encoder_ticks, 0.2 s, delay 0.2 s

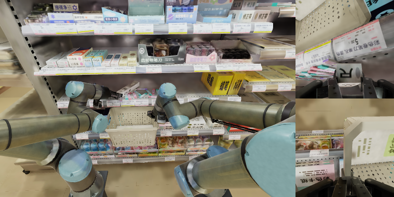R joints 112 -114 143 -144 -93 23, 301 -58 730, 41 11 -91, 1 99 12, 4. L joints 55 -118 149 -179 -90 0, 415 175 847, 69 -48 -54, 57 82 0, 37. Camera -329 15 1316, 83 -3 -56, -4 -100 -1
3319,747,3675,410,987,2315,4,2674,701,3743,16,1025,2049,37

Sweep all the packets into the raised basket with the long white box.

3255,699,3697,435,1014,2257,0,2615,707,3741,17,1065,2020,0
